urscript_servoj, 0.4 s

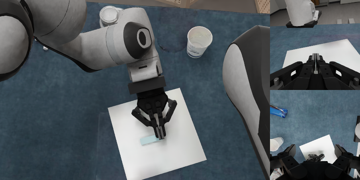R joints 1 -40 1 -154 -1 113 46, 331 -244 312, 0 -2 -100, -100 -2 0, 85. L joints 5 41 -32 -120 -25 111 114, 284 -71 51, -81 -35 -48, -30 94 -17, 2. Camera 74 -29 896, 36 4 -93, 12 -99 0
servoj([0.0117, -0.7013, 0.0117, -2.6839, -0.0103, 1.9788, 0.7985]) # right
rq_move(0) # right
servoj([0.0922, 0.7191, -0.5620, -2.1025, -0.4361, 1.9401, 1.9878]) # left
rq_move(248) # left

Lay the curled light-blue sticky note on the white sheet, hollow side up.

servoj([0.0827, 0.7524, -0.5504, -2.0817, -0.4271, 1.9412, 1.9891]) # left
rq_move(255) # left
